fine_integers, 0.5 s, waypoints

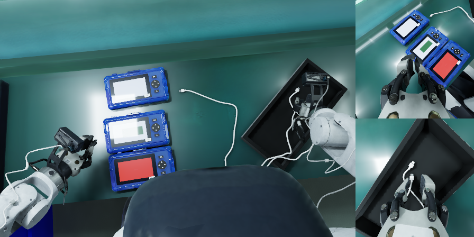R 378 -426 32, 54 -8 -84, -13 -99 0, 28. L 295 257 136, 62 -54 -57, -66 -75 -1, 0. Camera 190 13 1036, 17 -2 -99, -10 -100 0
37833,-42614,3189,29649,-1993,8822,2771,29512,25741,13606,23679,-9005,12346,0

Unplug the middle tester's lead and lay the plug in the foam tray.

37856,-42685,6128,29554,-1714,9392,2998,29519,25761,13604,23691,-9015,12350,0
